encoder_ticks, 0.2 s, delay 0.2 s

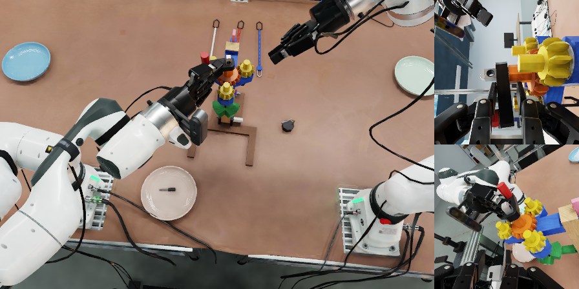R joints 29 -27 6 -127 62 98 -53, 218 -86 535, -43 74 -52, 80 5 -60, 31. L joints -10 -68 -72 -163 -34 196 58, 200 51 493, 80 -59 -3, -2 2 -100, 29. Camera -283 21 1153, 39 2 -92, 8 -100 1
2381,1739,2115,603,2751,3163,1445,31,1935,1270,1225,195,1665,4282,2703,29

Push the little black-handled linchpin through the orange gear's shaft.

2381,1739,2115,603,2751,3163,1445,30,1934,1269,1232,196,1666,4281,2705,29
